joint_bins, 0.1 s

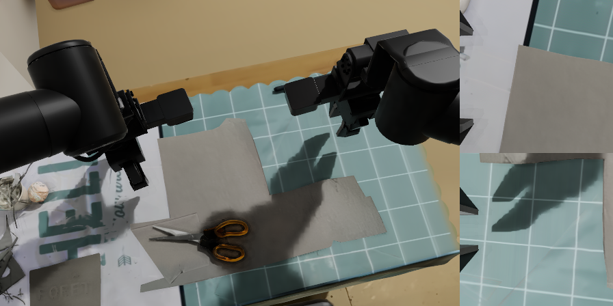R joints -62 -50 79 -108 13 53 77, 441 -227 49, 0 0 -100, 100 7 0, 33. L joints -98 32 -119 -97 61 61 -25, 442 167 25, 0 0 -100, -98 -21 0, 87. Camera 160 39 756, 34 -7 -94, -19 -98 0

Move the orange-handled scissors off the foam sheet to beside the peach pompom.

129 126 128 123 129 131 128 80 128 128 128 125 128 129 129 205
